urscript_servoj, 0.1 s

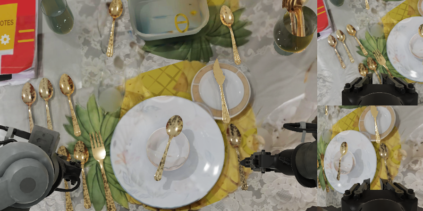R joints 6 -18 -68 139 140 -27 34, 250 -248 124, 24 36 -90, -25 -87 -42, 25. L joints -41 -40 85 -127 -139 39 -56, 356 102 166, 23 -15 -96, -56 -83 0, 20. Camera 155 -22 1174, 25 -8 -97, -29 -96 0
servoj([0.1134, -0.3100, -1.1834, 2.4182, 2.4354, -0.4709, 0.5918]) # right
rq_move(183) # right
servoj([-0.7074, -0.7036, 1.4894, -2.2136, -2.4317, 0.6847, -0.9688]) # left
rq_move(197) # left

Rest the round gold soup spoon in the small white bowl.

halt
